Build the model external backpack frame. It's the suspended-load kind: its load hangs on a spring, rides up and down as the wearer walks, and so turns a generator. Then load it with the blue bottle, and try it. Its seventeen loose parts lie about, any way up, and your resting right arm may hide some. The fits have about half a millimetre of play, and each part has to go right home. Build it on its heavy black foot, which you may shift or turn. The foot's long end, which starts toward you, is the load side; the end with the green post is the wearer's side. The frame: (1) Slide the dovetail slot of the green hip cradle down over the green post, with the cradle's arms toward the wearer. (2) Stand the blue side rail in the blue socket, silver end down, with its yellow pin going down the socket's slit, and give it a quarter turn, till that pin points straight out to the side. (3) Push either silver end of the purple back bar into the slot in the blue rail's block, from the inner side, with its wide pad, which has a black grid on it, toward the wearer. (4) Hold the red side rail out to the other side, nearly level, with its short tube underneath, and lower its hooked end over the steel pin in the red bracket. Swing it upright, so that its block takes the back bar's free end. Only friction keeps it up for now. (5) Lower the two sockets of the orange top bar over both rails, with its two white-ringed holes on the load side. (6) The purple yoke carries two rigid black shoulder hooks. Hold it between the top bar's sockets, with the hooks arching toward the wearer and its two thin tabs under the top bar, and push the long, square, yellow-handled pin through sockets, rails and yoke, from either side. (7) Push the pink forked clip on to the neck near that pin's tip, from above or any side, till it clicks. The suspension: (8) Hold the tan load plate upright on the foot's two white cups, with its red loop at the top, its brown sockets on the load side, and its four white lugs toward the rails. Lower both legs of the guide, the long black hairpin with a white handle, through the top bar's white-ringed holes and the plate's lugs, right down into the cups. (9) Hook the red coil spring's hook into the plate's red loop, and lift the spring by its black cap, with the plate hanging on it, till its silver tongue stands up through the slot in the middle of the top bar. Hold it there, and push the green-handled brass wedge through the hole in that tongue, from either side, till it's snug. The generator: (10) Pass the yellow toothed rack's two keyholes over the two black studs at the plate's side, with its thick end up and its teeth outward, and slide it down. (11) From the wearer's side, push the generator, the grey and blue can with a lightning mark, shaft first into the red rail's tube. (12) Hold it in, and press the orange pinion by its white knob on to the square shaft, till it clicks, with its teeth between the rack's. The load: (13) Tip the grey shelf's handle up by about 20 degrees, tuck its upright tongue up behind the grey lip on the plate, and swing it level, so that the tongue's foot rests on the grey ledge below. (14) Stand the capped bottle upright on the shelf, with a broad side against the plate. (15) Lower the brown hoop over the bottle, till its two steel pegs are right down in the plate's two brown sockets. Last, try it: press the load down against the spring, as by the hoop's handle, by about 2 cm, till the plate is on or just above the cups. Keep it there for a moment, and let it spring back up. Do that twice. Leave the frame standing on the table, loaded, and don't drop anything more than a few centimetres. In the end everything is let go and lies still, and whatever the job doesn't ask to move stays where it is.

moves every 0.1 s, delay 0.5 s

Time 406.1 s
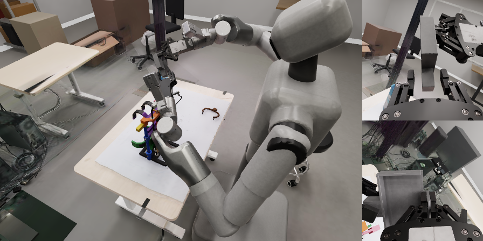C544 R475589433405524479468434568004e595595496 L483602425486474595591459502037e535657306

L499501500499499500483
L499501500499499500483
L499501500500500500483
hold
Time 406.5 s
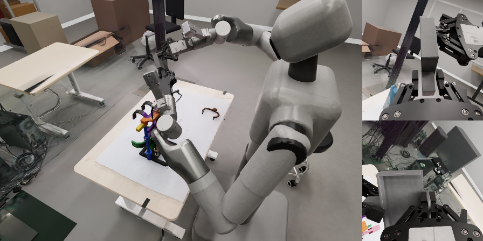C544 R475589433405524479468434568004e595595496 L483601426487474595591459501021e534657308

hold
hold
hold
R500500500500500500514
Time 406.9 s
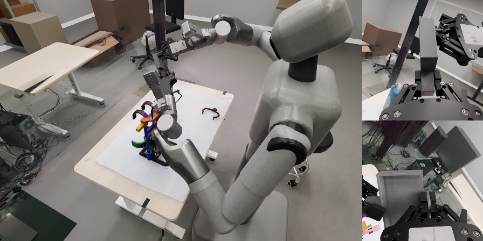C544 R475589433405524479468434568004e595595496 L483601426486474596591459502017e534657308

R500500500500500500512
R500500500500500500509
hold
hold
hold
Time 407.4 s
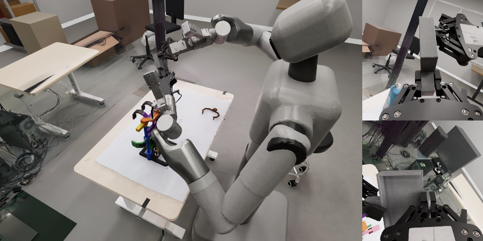C544 R475589433405524479468434568005e595595496 L483601426487473595591459501017e534657308

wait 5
R510498502
R517496503
R518495505
R511498503
R509498503
R509499503
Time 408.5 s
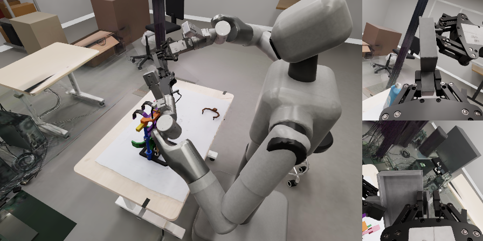C544 R476589433405524478468434568015e596595497 L483601426486474595591459502017e534657308

R509498504
R508499503
R507499502
R507499502
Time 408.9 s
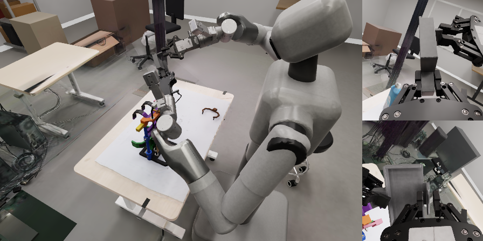C544 R481587434405524478468434568015e601594498 L483601426486474595591459502017e534657308

R507499502
R506499502
R504500502
R502500502
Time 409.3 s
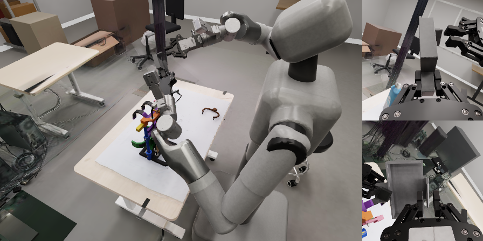C544 R484586435405524478468434568015e604594498 L483601426486474595591459502017e534657308

hold
hold
hold
hold
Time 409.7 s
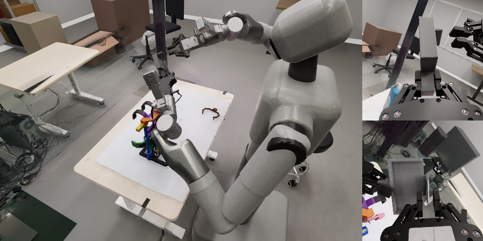C544 R487586435405524478468434568015e607594498 L483601426486474595591459502017e535657308

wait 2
L501510489500499495490
L502520478501499491490
L501527473501499489490
L500517483500499493490
L506517486500499493490
L512521483501499490490
L514528480501499488490
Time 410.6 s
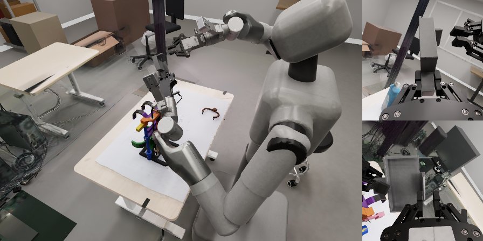C544 R487586436405524479468434568015e607594498 L483603424485473595589455502017e537658306

R502515495502499495500 L517527482501498488490
R504529491503499491500 L520527485500498488490
R505535488503498490500 L521526487500498487490
R505536488503498489500 L520526487501498487490e542494490
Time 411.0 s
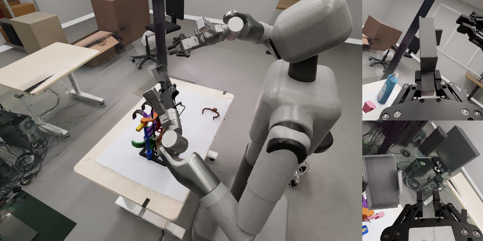C544 R487586436405524479468434568015e607594498 L485611416481474595583444502017e547659299

R504537488503499489500 L521527488501498487490
R504536487503498489500 L521527489500497487490
R505536487503498489500 L519527489500497488490
R505536489503499489500 L517528489500497487490
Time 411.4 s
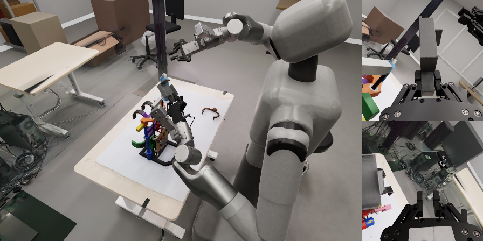C544 R488593434408532479462435566015e606594498 L492622410474478594572431503017e563658292

R504535489503499489500 L517528490500498487490
R504536489503499489500 L514528490500497488490
R504536488502499488500 L511529490500497488490
R504536489502499488500 L510531490500497487490
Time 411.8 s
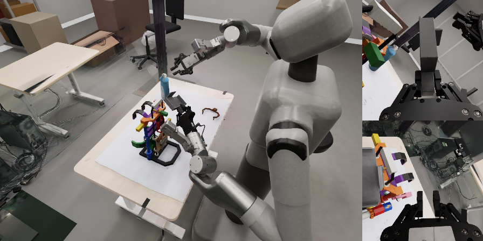C544 R490608429414547479451439562015e601594498 L501633405468482593559419505017e578654288

R504536489503498489500e482492495 L507532489499497487490
R505537489503498489500e482490494 L504532490499497487490
R504534491504499490500 L502532490499497488490
R504535490504499489500 L499532491499497488490
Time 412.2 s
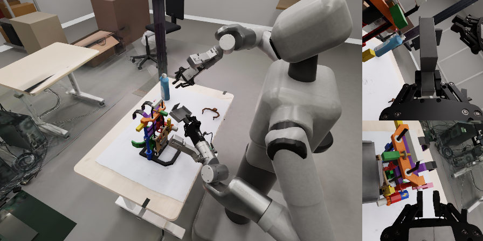C544 R493622425423561480441445559015e595595496 L506644401462488592544411507017e589649285

R504537489503499489500 L496533491499497487490e510500508
R505537489503499488500e478493489 L495532492498497488490e508502509
R506537489503499488500e477489488 L492531493498496488490
R503534491504499490500 L491530495498496488490
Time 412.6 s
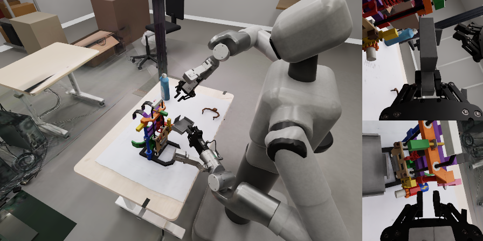C544 R495636421434573482432453556015e588593494 L509656397456496590527404509017e596645285

R503535491504499490500 L490528497499497489490
R505537490503499489500 L488526501499497489490
R506537489503498488500e475494482 L486526504498497489490
R505534490503499489500e476489481 L488522505499497490490
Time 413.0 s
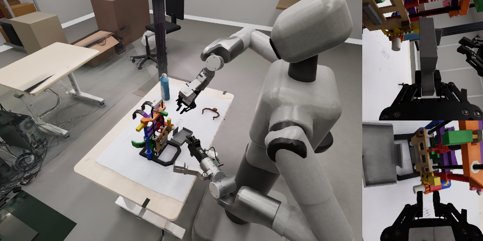C544 R498651417448584484424463553015e579593490 L507669394453506588509401512017e599645287

R500520496503499494500 L493514504499498494490
R500516497502499496500 L494511508499499494490
R501517496502500495500 L493511511500499494490
R502518495502500495500e486488485 L494509511500499495490
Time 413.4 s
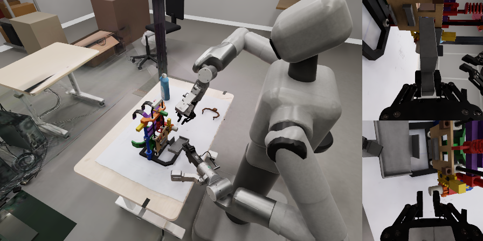C544 R500665413462591487418473550015e570593485 L503681393451517585492401514017e598648291

R502515495501499496500e487483485 L495508509500499496490
R499510501503499498500 L495506507500499497490
R500508500502500497500 L496505505500499497490
R500508498e492488489 L497504505
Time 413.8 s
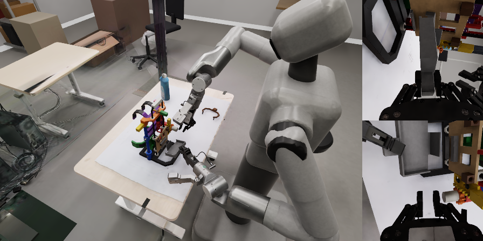C544 R501674411471595490415479549015e564590479 L500687395450524583481403516017e596651295

R500508498501500498500e492484488 L497504505500499498490
R499506501 L497505505500499497490
R499506500501499498500 L497504505
R500505499e494489490 L498503504500499499490e493502497
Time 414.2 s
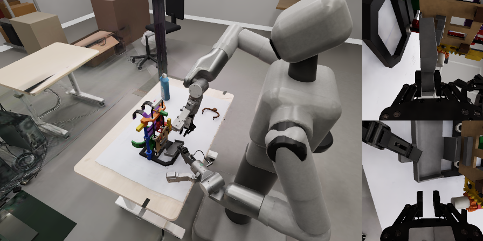C544 R502679409476597491414483548015e559586475 L498690398451527583475404517017e594654299

R499503500e496489492 L499501502e495500495
R498500502
R498501501
hold
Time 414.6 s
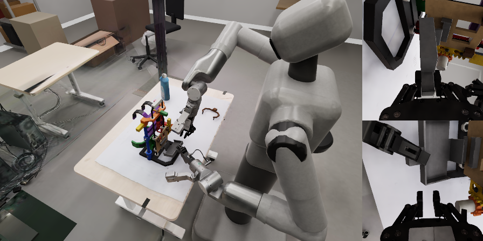C544 R502682408480598492413486547015e557583471 L497692399451529582472405516017e593655300

hold
hold
hold
hold
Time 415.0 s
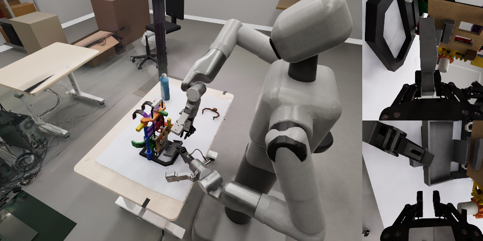C544 R502683408481598492413487547015e556580469 L497693400450529582471406516017e592656300

hold
L498500502
L495500503
L496501502
L498501501
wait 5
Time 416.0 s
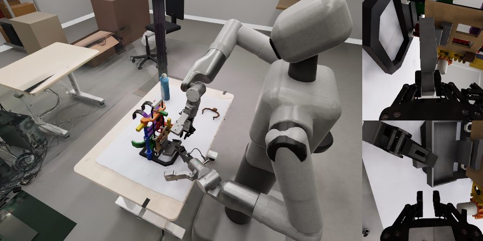C544 R502683408481598492413486547015e556580469 L495692400450529582472405516017e591656300

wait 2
L498501501
L497501502
L496499502
L496498503
L497496502
L498495502
L499494501
L499493500e497499495
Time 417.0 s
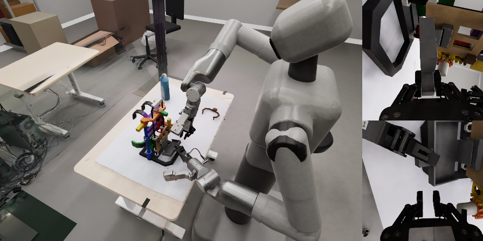C544 R502683408481598492413486547015e556581469 L494693401450529582471406516017e590657301

L500495500e497499495
L500498500
hold
hold
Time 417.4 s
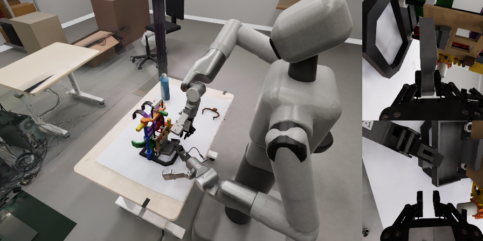C544 R502683408481598492413486547015e556581469 L494692402450530582471406517017e589657301

hold
hold
hold
hold
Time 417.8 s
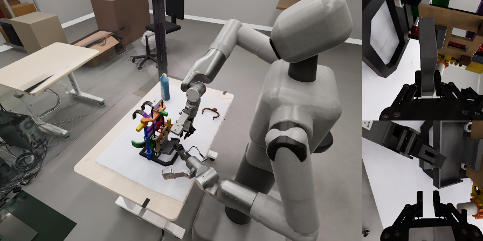C544 R502683408481598492413486547015e556581469 L493690402450529582471406516017e589657300

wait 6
L500502500501500504490
L500504500503499507490
L501508500504499508490
L501509500505500508490
L501509500505500508490
L500508500504500508490
L499508501504500508490
L499508501504500509490
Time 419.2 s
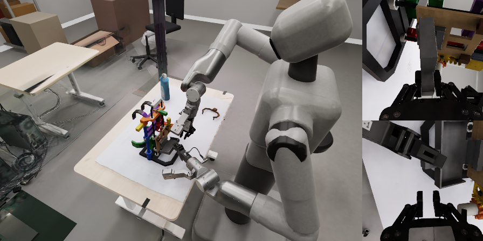C544 R502683408481598492413486547015e556581469 L493691402448523582479403513017e588657300

L499509500503500507490
L500509500502501505490
L499508500502501504490
L499505500
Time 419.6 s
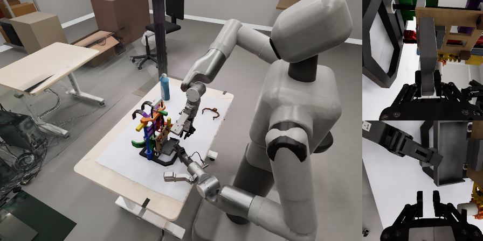C544 R502683408481598492413486547015e556581469 L493693402445510583491401506017e587658300

L500504500
hold
hold
hold
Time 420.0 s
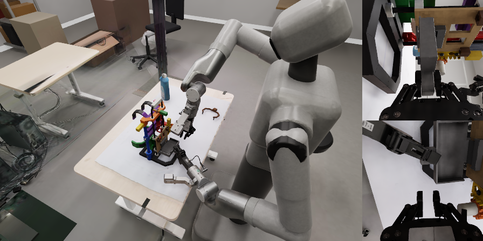C544 R502683408481598492413486547015e556581469 L493696402445501584501400501017e584659301

hold
hold
hold
hold
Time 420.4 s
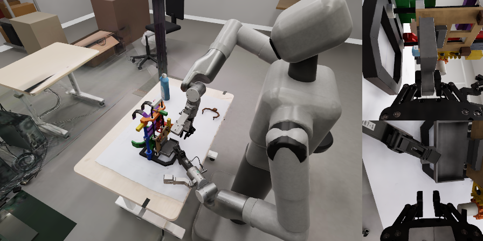C544 R502683408481598492413486547015e556581469 L493697402446500584502400501017e583660302

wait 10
L500500500500500500514
L500500500500500500512
L500499500500500500510
hold
hold
hold
hold
hold
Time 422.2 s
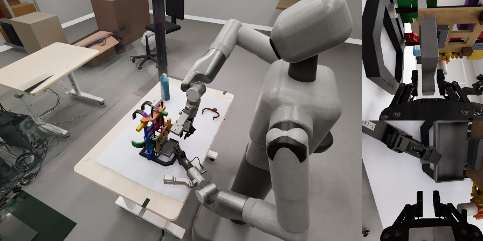C544 R502683408481598492413486547015e556581469 L493697402446500584502400501027e583660302

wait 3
R499497510500506506507 L506500491
R498494520500511512507 L512500481
R501493525499513512505 L515502475
R500493524498513512500e521502521 L515501475
R498494524499513513507e520502518 L509501485
R497494527500513513507 L503501495
R498495527499513512511
